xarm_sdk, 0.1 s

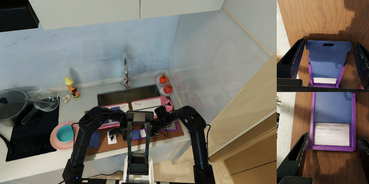R 298 -42 31, -18 73 -66, 97 24 1, 66. L 267 82 35, 0 1 -100, 97 25 0, 67. Camera -104 2 1071, 57 1 -82, 4 -100 1
right.set_servo_cartesian([298.2, -42.1, 31.0, 179.5, -48.7, 104.2])
right.set_gripper_position(609)
left.set_servo_cartesian([266.5, 82.0, 34.7, 179.9, -0.8, 104.4])
left.set_gripper_position(611)

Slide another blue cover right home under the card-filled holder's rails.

right.set_servo_cartesian([298.2, -42.2, 31.0, 179.5, -48.6, 104.3])
right.set_gripper_position(479)
left.set_servo_cartesian([271.7, 64.2, 32.2, 179.9, -0.5, 104.3])
left.set_gripper_position(461)
